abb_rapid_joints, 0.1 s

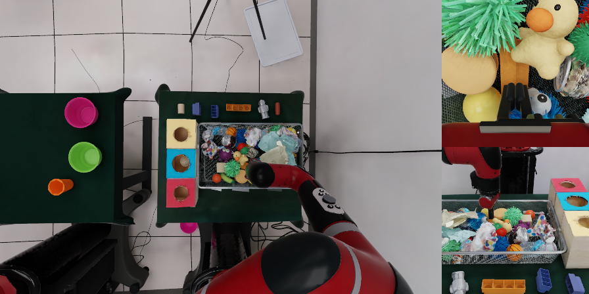R joints -36 -31 11 103 -27 23 26, 530 -108 64, 0 0 -100, 94 -34 0, 0. Camera 628 50 1036, 1 -2 -100, -2 -100 2
MoveAbsJ [-35.7,-31.4,11.4,102.6,-26.8,22.8,25.6], vmax, fine, tool0;
g_MoveTo 0.0;

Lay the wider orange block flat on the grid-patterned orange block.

MoveAbsJ [-35.2,-29.7,11.0,101.4,-27.2,22.3,26.0], vmax, fine, tool0;
